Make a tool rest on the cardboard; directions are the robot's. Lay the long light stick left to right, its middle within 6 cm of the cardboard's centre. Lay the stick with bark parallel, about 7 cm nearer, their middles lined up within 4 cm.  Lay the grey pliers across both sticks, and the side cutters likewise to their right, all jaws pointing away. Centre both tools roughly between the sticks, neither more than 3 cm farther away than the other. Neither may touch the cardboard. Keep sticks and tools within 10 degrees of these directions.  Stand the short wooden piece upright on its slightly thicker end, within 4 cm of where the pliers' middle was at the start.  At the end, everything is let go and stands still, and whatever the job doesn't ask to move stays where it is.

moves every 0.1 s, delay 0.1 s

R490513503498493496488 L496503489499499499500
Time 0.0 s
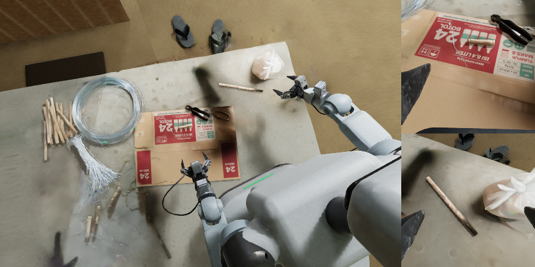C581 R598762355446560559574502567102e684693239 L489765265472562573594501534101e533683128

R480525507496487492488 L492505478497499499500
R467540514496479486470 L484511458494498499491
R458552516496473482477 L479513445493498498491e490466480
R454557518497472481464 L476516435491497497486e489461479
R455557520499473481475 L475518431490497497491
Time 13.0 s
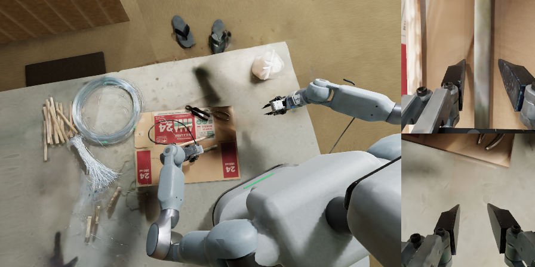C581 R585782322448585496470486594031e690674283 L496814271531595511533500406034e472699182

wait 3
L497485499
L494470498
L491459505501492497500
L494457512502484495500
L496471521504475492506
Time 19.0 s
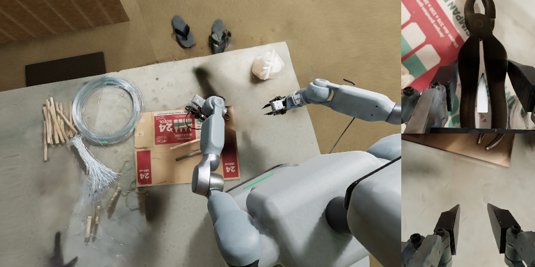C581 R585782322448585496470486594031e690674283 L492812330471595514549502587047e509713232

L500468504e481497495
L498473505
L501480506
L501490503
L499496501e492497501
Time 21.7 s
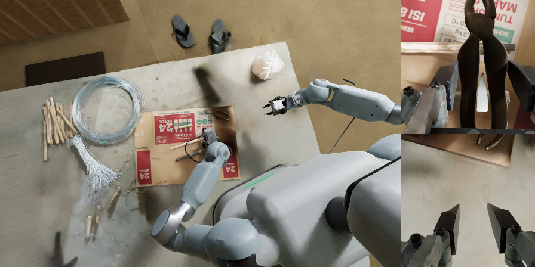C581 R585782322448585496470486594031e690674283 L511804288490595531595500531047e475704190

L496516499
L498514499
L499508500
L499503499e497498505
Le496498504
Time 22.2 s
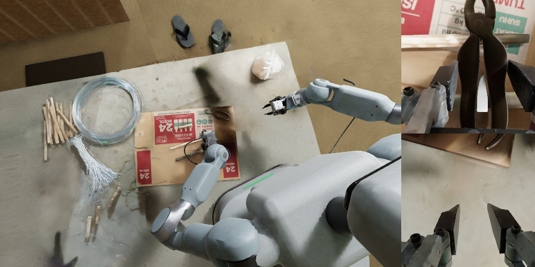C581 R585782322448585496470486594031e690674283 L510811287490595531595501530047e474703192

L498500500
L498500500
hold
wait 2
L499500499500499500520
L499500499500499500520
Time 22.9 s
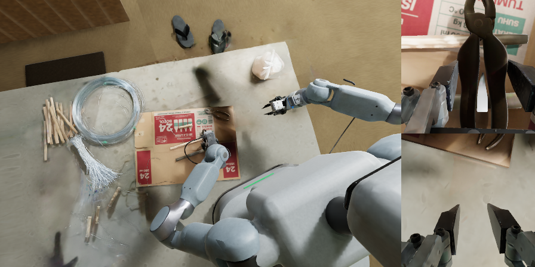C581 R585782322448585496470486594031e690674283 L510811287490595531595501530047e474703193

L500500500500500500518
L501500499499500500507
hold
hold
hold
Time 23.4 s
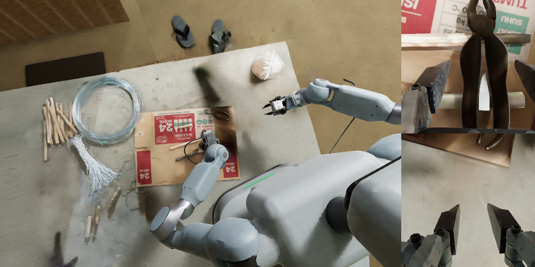C581 R585782322448585496470486594031e690674283 L509811287489595530595501530066e473703193

hold
L501485498
L502470495
L505459502499495499500
L509455509497489497500
L513467533495479494500e519517533
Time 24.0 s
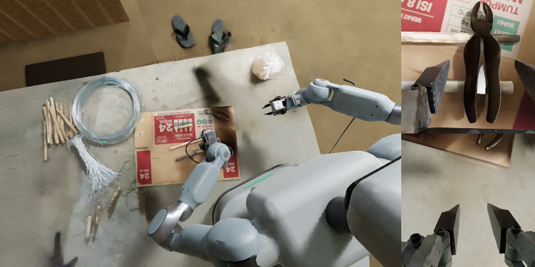C581 R585782322448585496470486594031e690674283 L510799286488596527593502536066e474702194

L514483550493472493500e533524556
L511492561493468493500
L508496557493467492500
L508500555493467490500
L507503554494467490500
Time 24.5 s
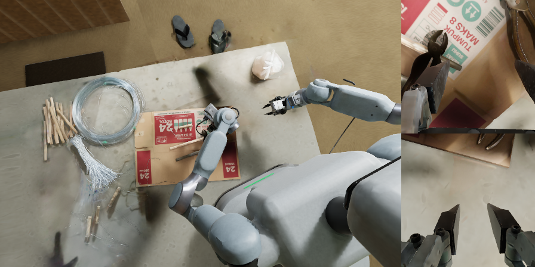C581 R585782322448585496470486594031e690674283 L519791310494599510564496577066e490711217

L504514545495473492500e518489551
L504524535496479493500e509486542
L496527516498489498500
L497524503499496500500
L498515496e496496505
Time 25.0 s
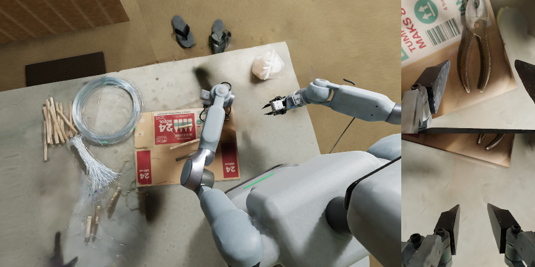C581 R585782322448585496470486594031e690674283 L523798328503600505532494595066e499708237

L501507496e495496504
L497501500
L496501499
L497502499
L498502499
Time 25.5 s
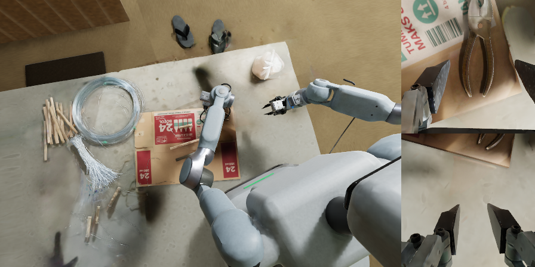C581 R585782322448585496470486594031e690674283 L523801327503600504531495595066e499708238

hold
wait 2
L503512499
L507524499
L508528497
L506527496e504496510
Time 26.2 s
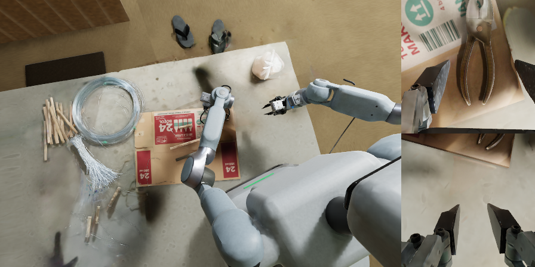C581 R585782322448585496470486594031e690674283 L524806328503600505531494595066e500708239

L502521497e500494510
L498515500
L500507501499500500460
L502502500499501500460
L501500500500500500460
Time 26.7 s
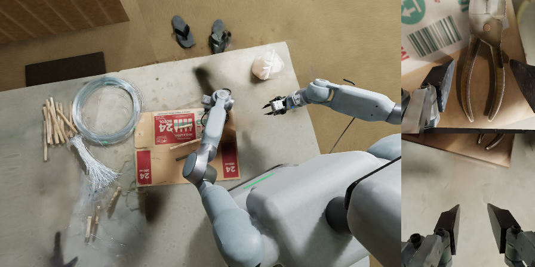C581 R585782322448585496470486594031e690674283 L524814327503600504532496595048e501706242

L502500499500500500462
L502500499500500500462
L502500499500500500462
L502490500
L502479500
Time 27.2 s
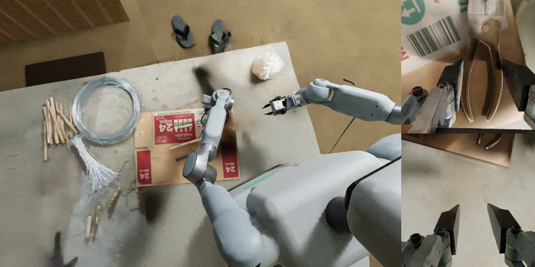C581 R585782322448585496470486594031e690674283 L524814327503600503532496595039e501706243

L501471502
L501468503e480493499
L501475504e481491502
L498481505
L499490502
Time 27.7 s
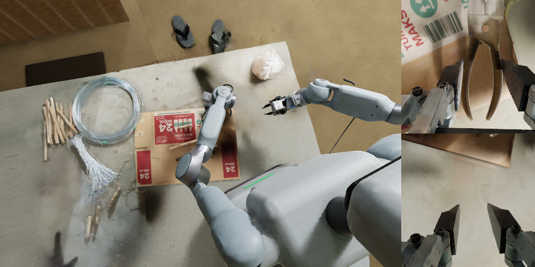C581 R585782322448585496470486594031e690674283 L525802327503600503531496595039e495704242

L499496502
L499498502
L499498501
L500498501
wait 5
L491500489500506500490
L483499477500513500490
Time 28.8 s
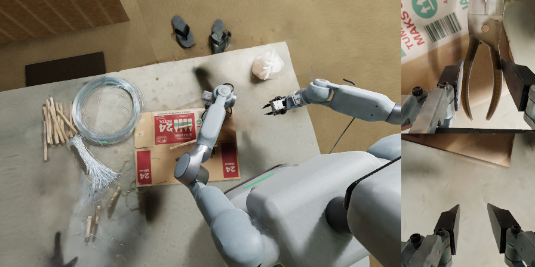C581 R585782322448585496470486594031e690674283 L524800327503600504533496594039e492703240

L470500459500521500490
L467499448500527499490
L462498442500529500490e448482454
L463497442500530500490e451476455
L463496442500530500490
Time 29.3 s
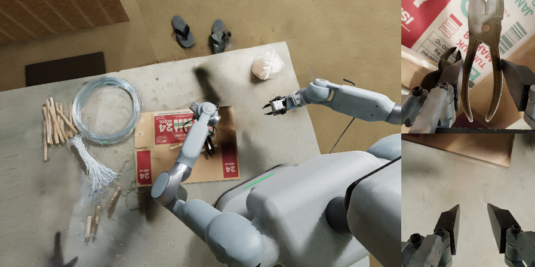C581 R585782322448585496470486594031e690674283 L507800305504600502569496572039e472698223

L462496443500529500490
L469499449499526500490
L474502455499522500490e473467477
L482511467499517499490e480474489
L482520474499513501490
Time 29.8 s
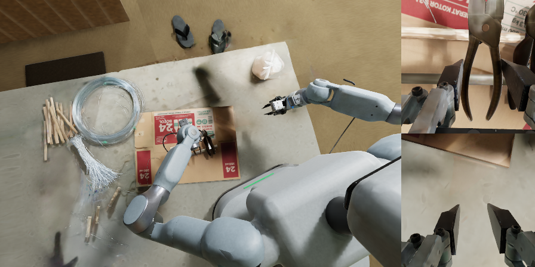C581 R585782322448585496470486594031e690674283 L490799281505600500594495535039e456685206

L491523486499506500490
L496524491
L500520497e499496515
L502516497e497493518
L497507499
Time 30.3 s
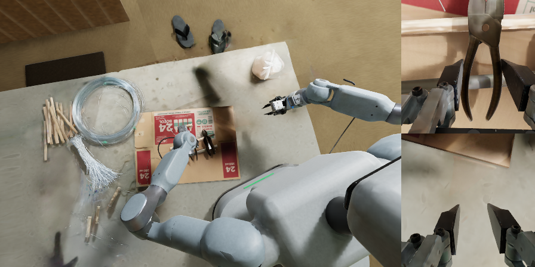C581 R585782322448585496470486594031e690674283 L487809276505600499596495527039e454682207

L497503500
hold
hold
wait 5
L501500499500500500520
L500500500500500500520
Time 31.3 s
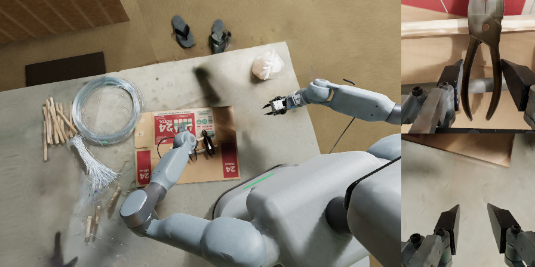C581 R585782322448585496470486594031e690674283 L486810276505600499596496527039e453681209

L500500500500500500518
L500500499500500500506
hold
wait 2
L500485500
L499470499
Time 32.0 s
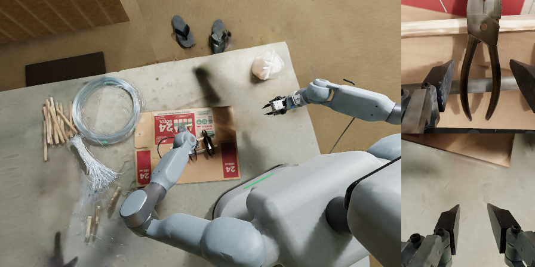C581 R585782322448585496470486594031e690674283 L487810276505600499596496527057e453680209

L495459508499492499500
L493457514497485498500e488477506
L487470522495476497500e493483516
L482485524493471497500
L479498524493468495494
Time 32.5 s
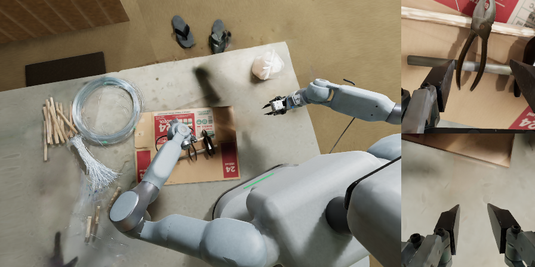C581 R585782322448585496470486594031e690674283 L485794279511599493585494552057e449673210

L479500526494467494494
L477502525494466493493
L479502525495466492500
L479503524496466492495
L480505522497467491500e514524497
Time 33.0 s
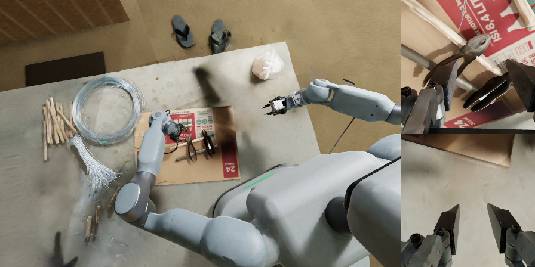C581 R585782322448585496470486594031e690674283 L478793291529595494541493591049e452677216

L483507522498467490495e521536490
L486508523500465489500
L490511520501469490500
L493513518501474492500
L501517511501485495500
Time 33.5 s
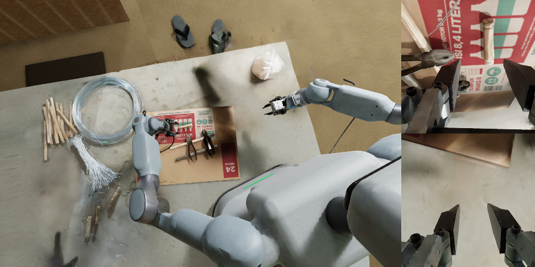C581 R585782322448585496470486594031e690674283 L471797302542590513486492599044e461690214

L506518507501494498500
L505511502e515514503
L502504500e511511501
hold
hold
